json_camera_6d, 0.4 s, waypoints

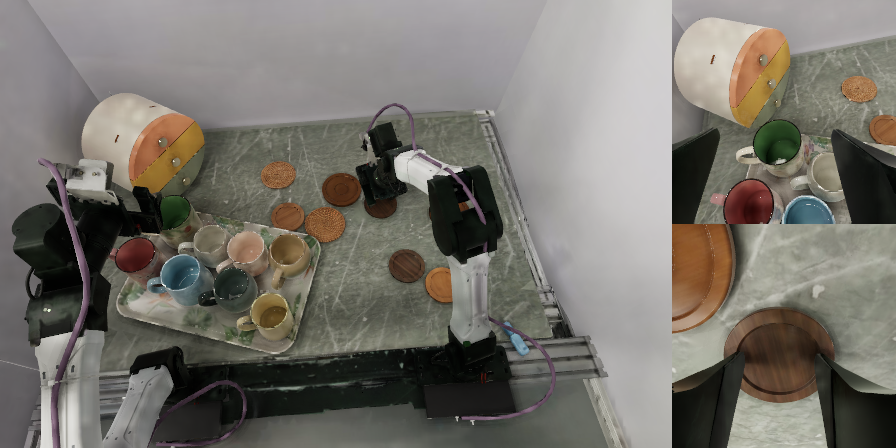R 120 -73 1064, -13 11 99, 94 -31 16, 57. L -371 -56 697, 2 -79 61, 99 9 9, 92. Camera 909, -2 -50 -87
{"right": {"position": [0.120, -0.073, 1.064], "rotation": [-0.324, -0.943, 0.068, 0.938, -0.311, 0.156], "gripper": 0.057}, "left": {"position": [-0.371, -0.056, 0.697], "rotation": [0.127, -0.608, -0.784, 0.992, 0.094, 0.088], "gripper": 0.092}}

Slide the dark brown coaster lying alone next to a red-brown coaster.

{"right": {"position": [0.139, -0.082, 1.098], "rotation": [-0.290, -0.948, 0.134, 0.954, -0.274, 0.124], "gripper": 0.057}, "left": {"position": [-0.370, -0.056, 0.697], "rotation": [0.127, -0.607, -0.784, 0.992, 0.094, 0.088], "gripper": 0.092}}
